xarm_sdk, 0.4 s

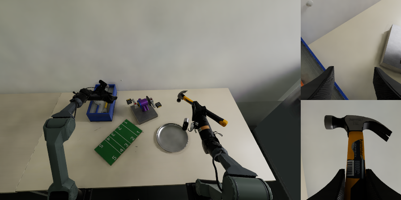R 357 -303 282, 100 8 -1, 1 1 100, 26. L 569 175 138, 53 -54 -66, -69 -73 4, 49. Camera -111 -55 895, 64 -2 -77, -4 -100 0
right.set_servo_cartesian([357.2, -302.6, 282.4, 90.8, 0.2, 94.5])
right.set_gripper_position(217)
left.set_servo_cartesian([569.4, 175.4, 138.1, 176.2, -48.9, -40.5])
left.set_gripper_position(413)

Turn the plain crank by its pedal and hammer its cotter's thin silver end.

right.set_servo_cartesian([357.2, -302.6, 282.2, 90.8, 0.3, 94.4])
right.set_gripper_position(0)
left.set_servo_cartesian([542.2, 134.8, 133.5, 173.9, -52.3, -51.5])
left.set_gripper_position(417)
